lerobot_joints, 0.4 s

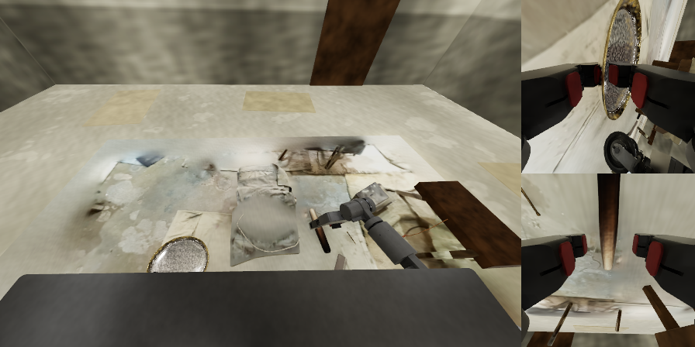R joints 120 -89 70 53 8 -66 8, 588 -408 83, 27 4 -96, -14 99 1, 106. L joints -88 -62 62 7 -109 71 72, 317 486 45, 63 -43 -64, 52 -39 76, 4. Torso joints 128. Base. Camera 137 -1 1061, 67 -3 -74, -2 -100 2
{"right_j1.pos": 120.4, "right_j2.pos": -89.3, "right_j3.pos": 69.8, "right_j4.pos": 53.2, "right_j5.pos": 8.4, "right_j6.pos": -66.3, "right_j7.pos": 8.2, "right_grip.pos": 100, "left_j1.pos": -88.1, "left_j2.pos": -62.0, "left_j3.pos": 62.5, "left_j4.pos": 6.8, "left_j5.pos": -108.6, "left_j6.pos": 71.5, "left_j7.pos": 72.2, "left_grip.pos": 4, "t1.pos": 127.6, "forward.pos": 0.0, "left.pos": 0.0, "turn_left.pos": 0.0}

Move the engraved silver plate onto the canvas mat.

{"right_j1.pos": 120.8, "right_j2.pos": -89.7, "right_j3.pos": 69.6, "right_j4.pos": 49.2, "right_j5.pos": 8.4, "right_j6.pos": -62.9, "right_j7.pos": 8.0, "right_grip.pos": 100, "left_j1.pos": -83.4, "left_j2.pos": -62.8, "left_j3.pos": 58.0, "left_j4.pos": -0.6, "left_j5.pos": -105.6, "left_j6.pos": 71.9, "left_j7.pos": 68.1, "left_grip.pos": 15, "t1.pos": 127.6, "forward.pos": 0.0, "left.pos": 0.0, "turn_left.pos": 0.0}
